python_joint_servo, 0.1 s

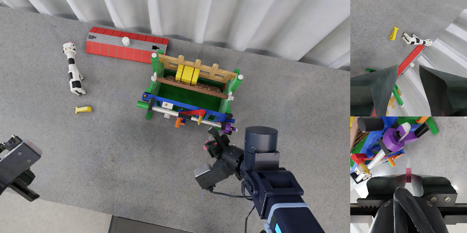R joints 11 111 59 -14 -26 -122, 381 -100 140, 27 51 -82, -56 -60 -56, 10. L joints 12 60 37 -26 0 57, 290 316 259, 65 13 -75, 51 66 55, 32. Camera 311 -16 768, 21 3 -98, 18 -98 1
right.servo_j([0.200, 1.931, 1.025, -0.245, -0.461, -2.137])
right.gripper.move(0.010)
left.servo_j([0.205, 1.044, 0.647, -0.452, 0.005, 1.002])
left.gripper.move(0.032)

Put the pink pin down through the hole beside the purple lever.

right.servo_j([0.086, 1.896, 1.069, -0.379, -0.687, -1.846])
right.gripper.move(0.000)
left.gripper.move(0.033)
